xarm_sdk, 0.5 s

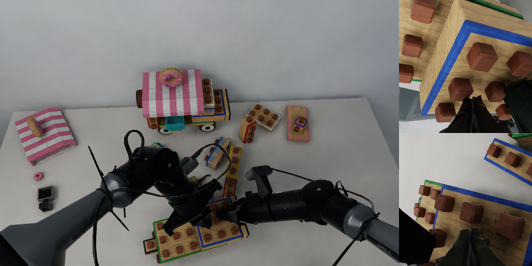R 226 -48 125, 13 77 -62, 39 -61 -69, 0. L 205 -9 137, -22 -41 -88, 60 -77 21, 0. Camera 14 15 800, 54 -3 -84, -5 -100 0
right.set_servo_cartesian([225.9, -47.8, 124.5, -132.0, -22.4, 9.3])
right.set_gripper_position(0)
left.set_servo_cartesian([204.6, -8.9, 136.6, 166.8, 24.6, 32.1])
left.set_gripper_position(0)

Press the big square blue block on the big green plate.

right.set_servo_cartesian([220.8, -42.0, 144.5, -129.8, -22.0, 10.7])
left.set_servo_cartesian([205.2, -5.9, 148.0, 166.7, 24.6, 32.1])
